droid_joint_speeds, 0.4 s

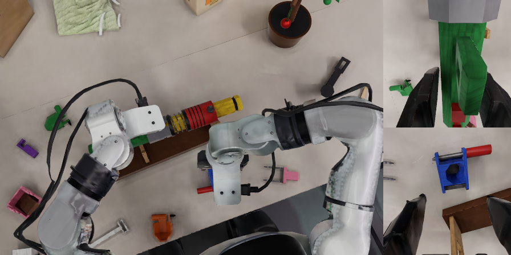R joints -105 -48 101 -23 14 4 63, 219 -50 107, -1 2 -100, 29 96 1, 59. L joints -79 48 -64 3 8 54 -92, 319 119 131, 8 -2 -100, -100 -1 -8, 30. Camera 66 65 940, 28 -10 -96, -33 -94 0

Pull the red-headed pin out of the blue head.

[0.08, 0.15, 0.06, 0.05, -0.16, -0.08, -0.06, 0.25, -0.19, 0.03, -0.27, 0.09, -0.31, -0.02, 0.09, 1.00]
